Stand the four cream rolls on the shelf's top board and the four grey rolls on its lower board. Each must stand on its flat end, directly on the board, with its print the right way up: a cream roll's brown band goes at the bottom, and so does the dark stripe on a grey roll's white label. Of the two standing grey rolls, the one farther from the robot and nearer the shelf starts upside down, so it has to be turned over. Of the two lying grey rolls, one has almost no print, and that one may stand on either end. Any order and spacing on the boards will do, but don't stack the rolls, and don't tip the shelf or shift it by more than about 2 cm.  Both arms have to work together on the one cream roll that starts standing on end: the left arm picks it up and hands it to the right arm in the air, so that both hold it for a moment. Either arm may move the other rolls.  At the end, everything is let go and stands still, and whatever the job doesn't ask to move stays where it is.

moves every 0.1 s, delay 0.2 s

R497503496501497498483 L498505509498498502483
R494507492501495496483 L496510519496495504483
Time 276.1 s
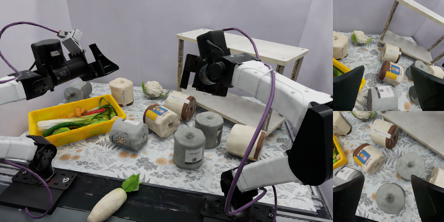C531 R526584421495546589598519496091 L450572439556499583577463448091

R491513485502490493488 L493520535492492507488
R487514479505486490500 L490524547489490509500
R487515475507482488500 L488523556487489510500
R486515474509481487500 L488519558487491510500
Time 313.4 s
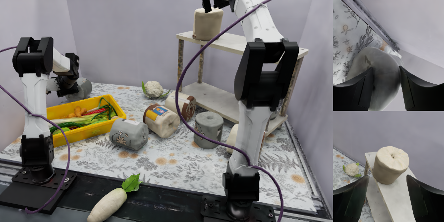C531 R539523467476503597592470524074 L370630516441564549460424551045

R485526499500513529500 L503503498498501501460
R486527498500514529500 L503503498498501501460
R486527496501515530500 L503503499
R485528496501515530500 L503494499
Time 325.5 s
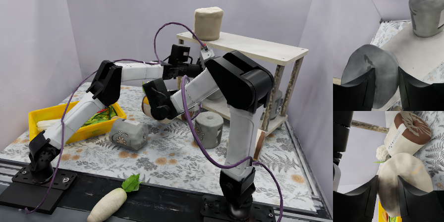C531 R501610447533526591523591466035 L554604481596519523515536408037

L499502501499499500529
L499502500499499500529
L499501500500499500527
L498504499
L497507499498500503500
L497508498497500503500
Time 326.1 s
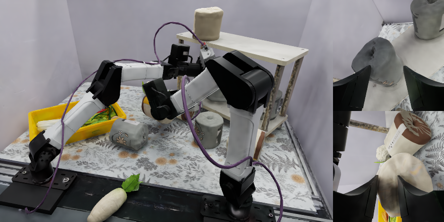C531 R501610447533526591523591466035 L554602482596516524517538409064

L497501498498500500500
L496498497498500499500
L495494497498500497500
L495483497498500494500
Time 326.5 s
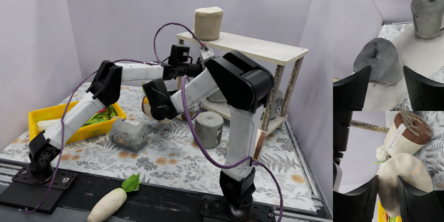C531 R501610447533526591523591466035 L554604482596517524516537409064

L492479497497500493500
L491476498497500492500
L483476498498501493500
L477474499499501495500
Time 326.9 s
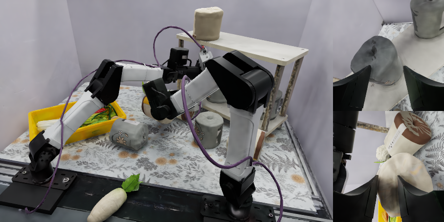C531 R501610447533526591523591466035 L553604481596514524518537409064

R500494498498498497490 L469474500499501496500
R501488497496497495490 L464474500499501496500
R503480493493495490490 L459476499500501496500
R505473489491493487490 L457479498500502496500
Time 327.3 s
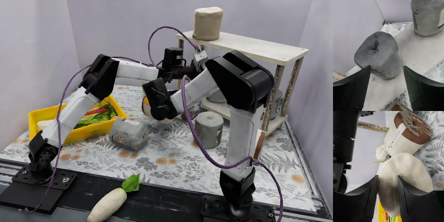C531 R501610447533527591524590465035 L547603481596512525519535408064

R510466484489491484490 L462480497500502496500
R514464481488490483490 L469482496500503496500
R518467479486489481490 L482484495500503497500
R522472478486490480490 L491487494500503498500
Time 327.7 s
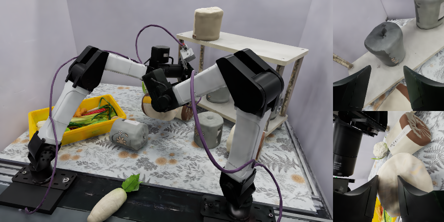C531 R501603445529530591536585460035 L535601482596511527521535409064

R526473476485489478490 L497489493499503498500
R528472473485489478490 L497491493499503499500
R531467470486488478490 L497492494499503499500
R534463468487487479490 L497492494
